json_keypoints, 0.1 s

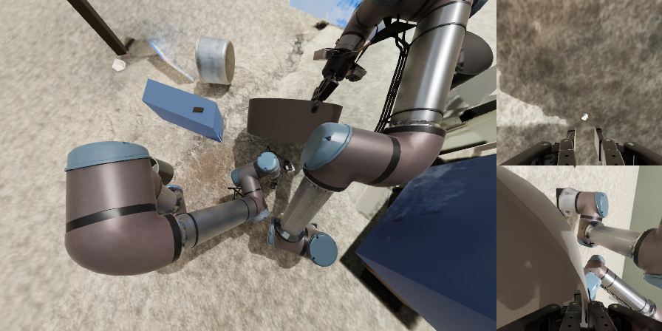R 489 -222 396, -78 41 -47, -52 -2 85, 6. L 289 -153 39, -5 -26 -96, 99 -16 0, 26. Camera 152 -31 837, 25 5 -97, 6 -100 -4
{"right": {"points": [583.3, -270.7, 451.4, 495.8, -221.2, 384.5, 482.5, -221.8, 406.5]}, "left": {"points": [294.2, -120.8, 155.1, 311.5, -156.4, 39.4, 265.9, -148.8, 39.5]}}

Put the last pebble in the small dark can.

{"right": {"points": [585.1, -270.9, 447.8, 496.3, -221.2, 383.4, 485.9, -221.6, 400.5]}, "left": {"points": [292.7, -122.8, 153.6, 310.1, -158.9, 38.2, 264.5, -150.9, 38.1]}}
